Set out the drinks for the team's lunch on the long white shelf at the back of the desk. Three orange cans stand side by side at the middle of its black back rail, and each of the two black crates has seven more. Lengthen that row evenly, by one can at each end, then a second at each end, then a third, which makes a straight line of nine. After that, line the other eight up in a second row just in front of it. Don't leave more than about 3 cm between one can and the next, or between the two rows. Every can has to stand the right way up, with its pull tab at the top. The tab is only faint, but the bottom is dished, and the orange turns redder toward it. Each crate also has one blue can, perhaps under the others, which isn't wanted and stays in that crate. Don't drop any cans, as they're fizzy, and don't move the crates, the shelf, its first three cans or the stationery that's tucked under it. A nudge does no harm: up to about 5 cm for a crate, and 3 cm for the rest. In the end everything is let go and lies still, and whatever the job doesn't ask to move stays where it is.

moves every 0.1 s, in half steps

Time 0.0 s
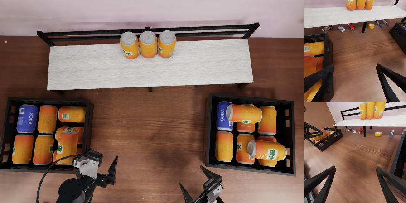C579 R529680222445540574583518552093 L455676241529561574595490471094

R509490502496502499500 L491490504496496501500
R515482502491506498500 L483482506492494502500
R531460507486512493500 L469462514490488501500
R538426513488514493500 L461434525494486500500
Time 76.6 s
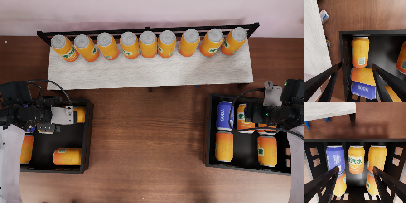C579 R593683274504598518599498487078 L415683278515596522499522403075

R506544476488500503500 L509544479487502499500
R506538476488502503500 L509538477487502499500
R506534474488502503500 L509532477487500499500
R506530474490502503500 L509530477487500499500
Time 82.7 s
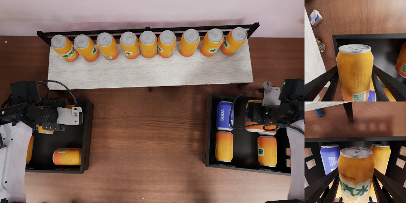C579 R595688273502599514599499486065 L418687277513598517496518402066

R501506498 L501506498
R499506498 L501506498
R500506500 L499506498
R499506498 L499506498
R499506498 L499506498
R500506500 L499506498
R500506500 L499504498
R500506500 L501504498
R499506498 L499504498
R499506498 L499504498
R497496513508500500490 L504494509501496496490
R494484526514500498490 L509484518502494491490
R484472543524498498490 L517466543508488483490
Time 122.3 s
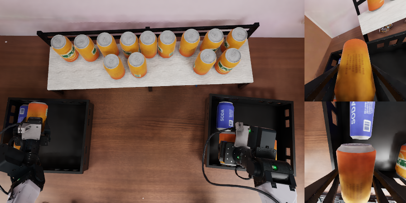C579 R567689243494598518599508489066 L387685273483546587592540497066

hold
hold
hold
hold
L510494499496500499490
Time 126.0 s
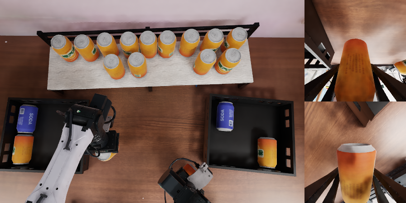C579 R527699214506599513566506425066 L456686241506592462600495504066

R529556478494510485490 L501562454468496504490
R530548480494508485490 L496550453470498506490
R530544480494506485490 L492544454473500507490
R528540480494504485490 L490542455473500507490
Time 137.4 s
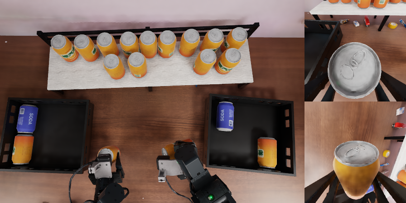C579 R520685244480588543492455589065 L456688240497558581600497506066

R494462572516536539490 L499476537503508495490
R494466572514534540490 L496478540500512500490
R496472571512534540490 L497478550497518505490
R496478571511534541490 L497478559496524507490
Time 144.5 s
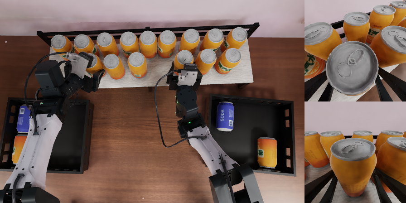C579 R529674321506519598600500494074 L445672318540559570587499451075

R489462424504500501500 L473466451498498499500
R489458443506502500500 L473462461
R503464439500502500500 L470452456502498499500
R519480429492504500500 L469454444498498501500
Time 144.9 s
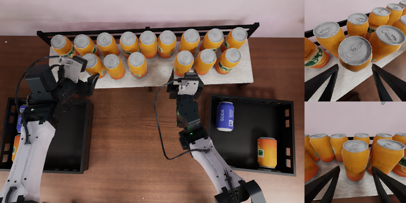C579 R528670310505521598600499495074 L441668312539561569588498452075

R522486434492504500500 L472462449
R540482456492506502500 L467462453501496504500
R562492467486506502500 L463474445497496505500
R577498470484506500500 L457482439493494506500
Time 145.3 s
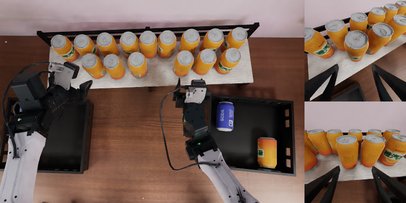C579 R535669303508529595600498492074 L436664304536564568589498454075

R587484484486506504512 L449484439492490508506
R579474494486502504512 L445490440490488511506
R575468503485500506506 L439498439489486515500
R544458509495498505500 L454500456493488512500
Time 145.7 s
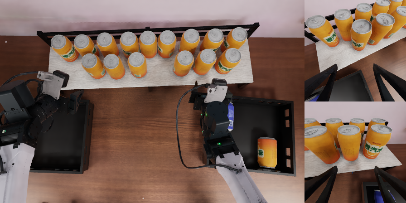C579 R551671301513543589599497487085 L429663296531569565591499459080

R541450506497498505500 L451506455491488515500
R549462491490496503500 L447514446487486514500
R566470485486498502500 L436518436484484517500
R568466474485498500500 L433514435486484516500
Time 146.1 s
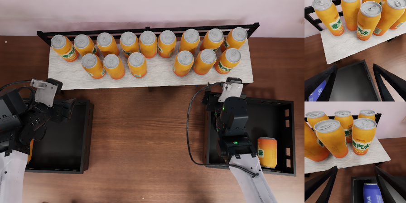C579 R562673297514555582599498485085 L421665288523576561593500464080

R557466467484496500500 L436514436486484518500
R554464461485494498500 L435516434484484517500
R534460481495494497500 L454510452489488513500
R531464475495494497500 L453512452489488513500
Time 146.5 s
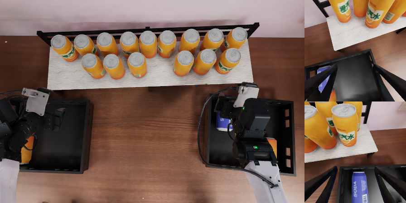C579 R571673289514566574599497484085 L413667280514582556595504470080

R536472462489494499500 L451514445487488514500
R549474448485496498500 L441516433483484515500
R536466470495494497500 L453510448487488514500
R532466471495492497500 L454512450487488514500
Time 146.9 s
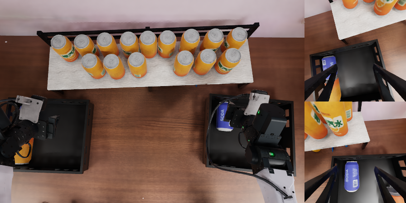C579 R578674280514575565599496483085 L406670273507586550597506475080

R535474460489492497500 L451516445485488514500
R547478449484494496500 L441518433483484515500
R534470471495494495500 L455512446487488514500
R534470471495492495500 L457510445487488514500
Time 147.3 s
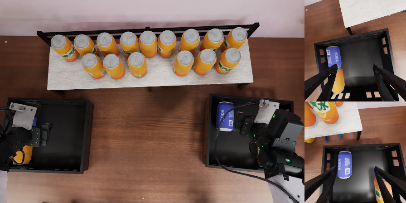C579 R585676271513583555598495483085 L399672266500590544598510480080

R537476457491492496500 L454514442485488514500
R548480446487494497500 L443518432481484515500
R535474468495492495500 L457514445485488512500
R536476470493490496500 L457514445485488514500
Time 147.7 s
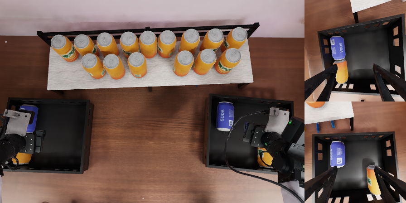C579 R591676261512589545598495483085 L392674259493593537598514485080

R539482459487490497500 L455516439483488515500
R550488448483492496500 L447518429481486515500
R537486468490492494500 L458514443485488512500
R535496468488490495500 L458516451485490512500
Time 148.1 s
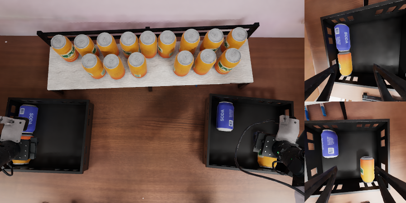C579 R598677251512593535598494483085 L385676252486594530598518490080

R539506459483492498500 L457520453485490512500
R550514448477492498500 L452528449483488513500
R541512467481492499500 L460528457486490510500
R536522472483490496500 L464536464486490508500
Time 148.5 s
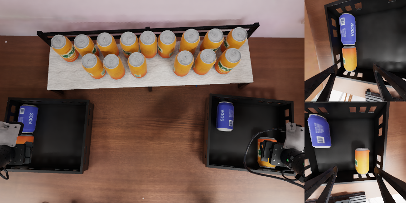C579 R603679243510596525599494484085 L379678248480595525597523493080

R533526475484492496500 L467540469487492505500
R532530471484494496500 L469546469486492504500
R528532472485494498500 L474542470486492504500
R520532474485494498500 L478536473488494503500
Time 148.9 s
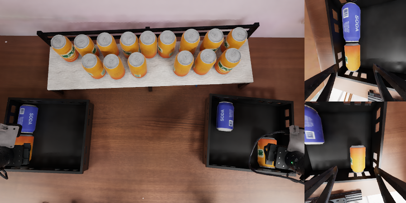C579 R608681240510597521599493485085 L375682246477595522597525494080

R514536482487494499500 L484534477490494503500
R507538488489494499500 L487532481490496501500
R506540490490494501500 L489532482492496500500
R506540490490494501500 L490532484492496500500
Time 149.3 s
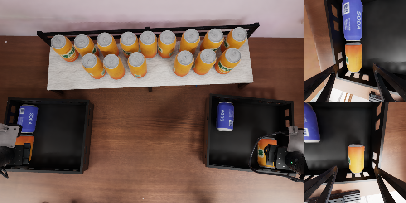C579 R609684239511598519599492486085 L373684246476595521596526494080

R506540490492496500500 L490532484494496500500
R506540490492496500500 L490532484494496500500
R503536489492496500500 L493528481494496500500
R501530489492496500500 L497524480494496500500
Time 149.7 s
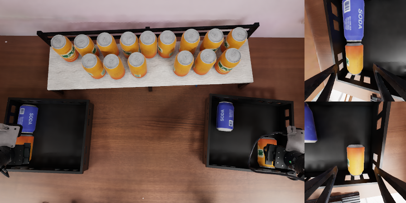C579 R610686239511598519599492487085 L372686246475595521596527495080

R501526489492496500500 L497520482494496500500
R501522489492496500500 L497518482494496500500
R502522491494496500500 L495516483494496500500
R502522491494498500500 L497516482494496500500
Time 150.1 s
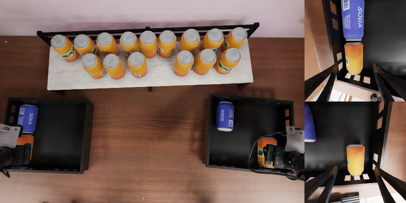C579 R610687239511598518599491487085 L372687245475595520596527495080

R500518492494498502500 L496514486494496500500
R500512494 L498510492
R501504498 L499506496
hold
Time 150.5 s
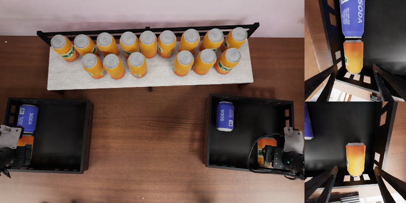C579 R610689238510598516599492488085 L372689244475595517596526495080

hold
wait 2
R500512500 L495510497499498498495
R499524498 L493522496499496498495
R499542498 L487538499
